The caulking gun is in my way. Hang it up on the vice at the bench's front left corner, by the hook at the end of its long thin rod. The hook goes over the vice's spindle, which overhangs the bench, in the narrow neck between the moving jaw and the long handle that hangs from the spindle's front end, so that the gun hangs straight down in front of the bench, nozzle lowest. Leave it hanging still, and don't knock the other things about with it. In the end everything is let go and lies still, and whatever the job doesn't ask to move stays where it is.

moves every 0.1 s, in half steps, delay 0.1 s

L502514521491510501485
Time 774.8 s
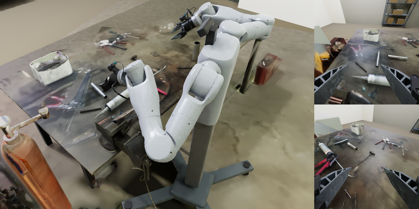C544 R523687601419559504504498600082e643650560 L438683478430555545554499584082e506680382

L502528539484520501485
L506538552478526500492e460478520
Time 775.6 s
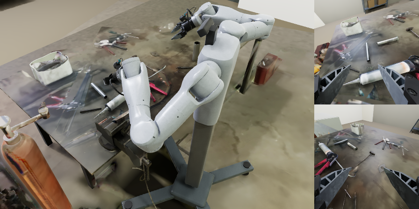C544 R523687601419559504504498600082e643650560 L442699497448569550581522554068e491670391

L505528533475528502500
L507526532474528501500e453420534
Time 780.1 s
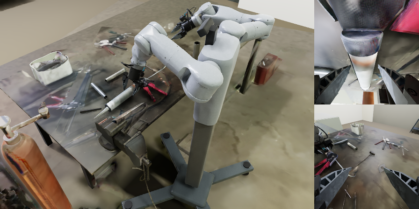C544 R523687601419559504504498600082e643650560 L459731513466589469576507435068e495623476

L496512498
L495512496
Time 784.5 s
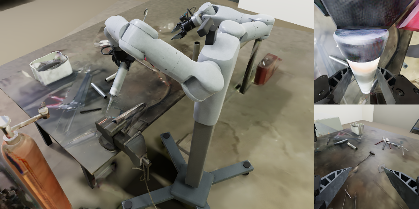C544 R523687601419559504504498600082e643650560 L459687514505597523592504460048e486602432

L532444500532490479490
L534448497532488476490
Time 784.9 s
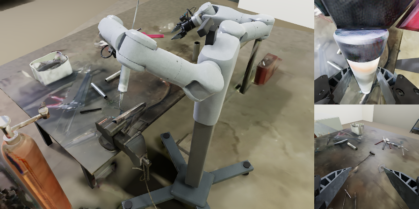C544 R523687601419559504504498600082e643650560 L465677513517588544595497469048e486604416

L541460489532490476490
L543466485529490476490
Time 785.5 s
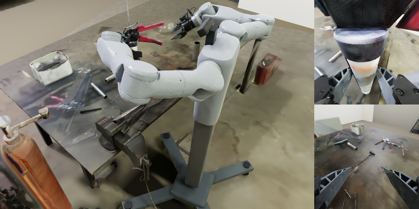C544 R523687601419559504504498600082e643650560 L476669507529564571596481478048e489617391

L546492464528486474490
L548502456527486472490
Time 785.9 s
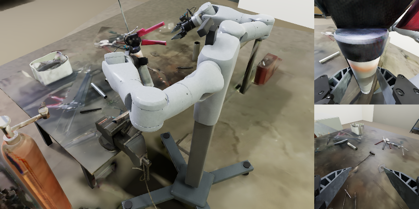C544 R523687601419559504504498600082e643650560 L484669498530544584593468483048e499631375

L544514444525482473490
L530508463517488482490
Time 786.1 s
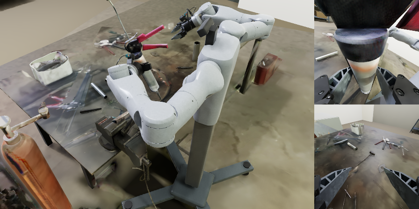C544 R523687601419559504504498600082e643650560 L488671492528535590591462487048e507639368

L527508465515488483490
L534514453518484481490
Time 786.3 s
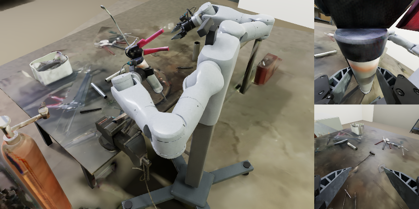C544 R523687601419559504504498600082e643650560 L490672489525530592590459489048e515645364

L532516457517486482490
L530516458515486483490e594532478
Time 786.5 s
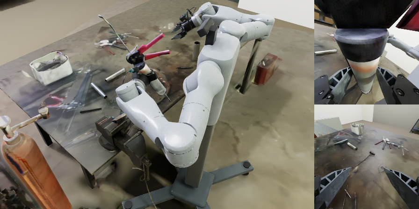C544 R523687601419559504504498600082e643650560 L493675484522523595588453492048e524651361

L531520450514482481490e609524483
L530522451512482482490
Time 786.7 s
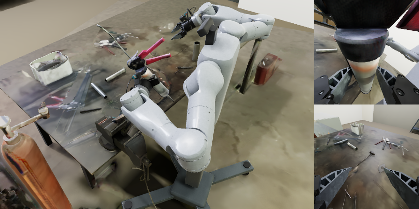C544 R523687601419559504504498600082e643650560 L496677478517518597586449495048e535654359

L527522453512480485490
L529526449510478483490
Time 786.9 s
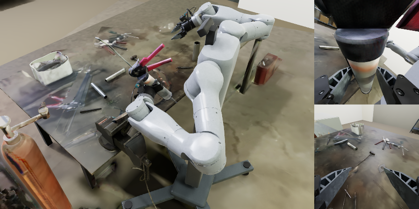C544 R523687601419559504504498600082e643650560 L497680473511515598584446499048e546655358

L527526451510478483490
L523528451507478486490
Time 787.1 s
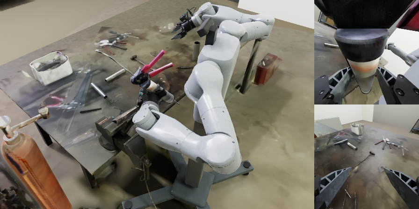C544 R523687601419559504504498600082e643650560 L500683468504512599581441504048e557655359

L522532449506476487490
L519530453505476489490
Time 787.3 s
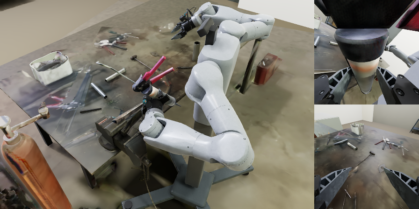C544 R523687601419559504504498600082e643650560 L501687462496511599578438510048e566653361

L518534452502474489490
L519536449501472490490e568456526
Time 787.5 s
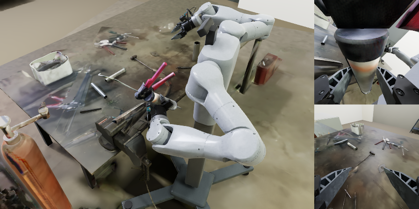C544 R523687601419559504504498600082e643650560 L503691457487511599575436517048e574651364

L518532454499476491490e552460523
L519536456497476492490
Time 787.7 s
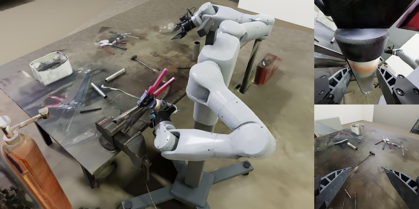C544 R523687601419559504504498600082e643650560 L504695452478513597571434525048e580647367

L518538454497474492490
L517536457497476492490
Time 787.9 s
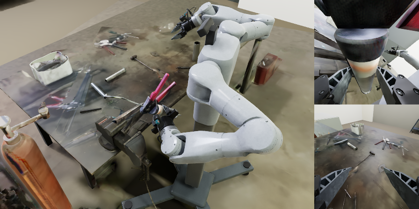C544 R523687601419559504504498600082e643650560 L505700447470515594567434532048e585645369

L520536458496476493490
L520540455494474494490
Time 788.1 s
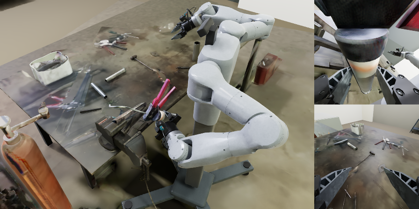C544 R523687601419559504504498600082e643650560 L507704443463518591563433539048e589642373

L520542455494476494490
L521544459493476497490e524482522
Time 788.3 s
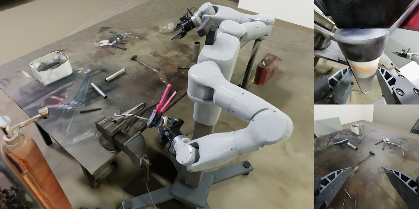C544 R523687601419559504504498600082e643650560 L509709437455522587558434547048e593641375

L521548459492476498490
L525550462491476497490
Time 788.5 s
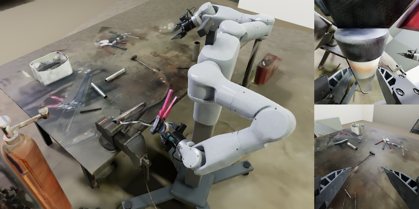C544 R523687601419559504504498600082e643650560 L511715433448525582554436554048e595640378

L518552466491476497490
L515556468491478497490
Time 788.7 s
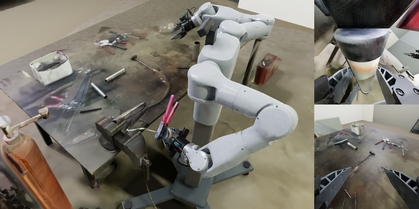C544 R523687601419559504504498600082e643650560 L513721429442530576548438562048e598640381

L512556471490478499490
L506532484494486502490
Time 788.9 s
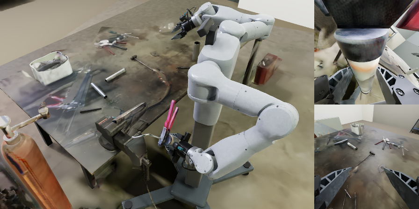C544 R523687601419559504504498600082e643650560 L514727425436534569543441568048e600642383

L504534488494488502490
L501550483489484502490
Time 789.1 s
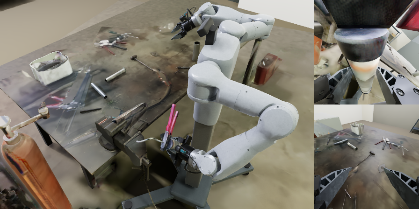C544 R523687601419559504504498600082e643650560 L515731423434535566541443571048e601644385

L504564481490480499490
L501538490494486499490e503518505
